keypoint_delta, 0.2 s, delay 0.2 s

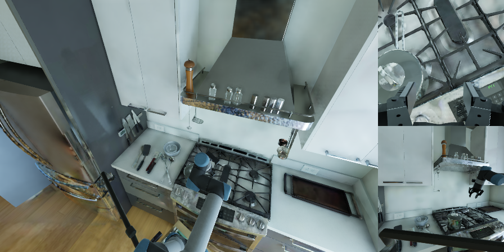R 127 939 699, 22 88 42, 67 18 -72, 50. Camera 1365, 0 63 78, 100 0 0

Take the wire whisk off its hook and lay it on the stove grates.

R447460569500441557523446587
